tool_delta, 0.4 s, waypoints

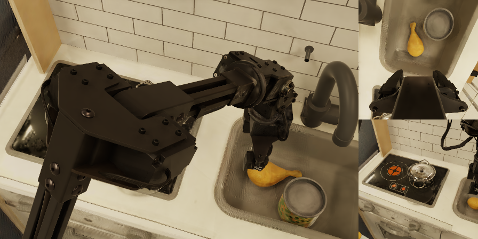R 105 591 317, 0 100 0, -4 0 -100, 55. Camera 653, 0 85 52, 100 0 0

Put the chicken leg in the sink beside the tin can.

R434509458500501498501
